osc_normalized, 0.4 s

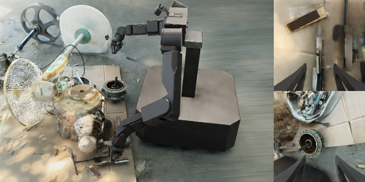R 568 -344 304, 27 48 -84, 1 -87 -49, 54. L 392 503 101, 31 18 -93, 42 -91 -3, 50. Base. Camera 46 1691 1386, 14 -81 -56, -99 -17 0

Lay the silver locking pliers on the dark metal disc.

[0.000, 0.000, 0.000, 0.000, 0.000, 0.000, -0.11, -0.004, -0.010, -0.018, 0.000, 0.005, -0.009, 0.00, 0.000, 0.000, 0.000]
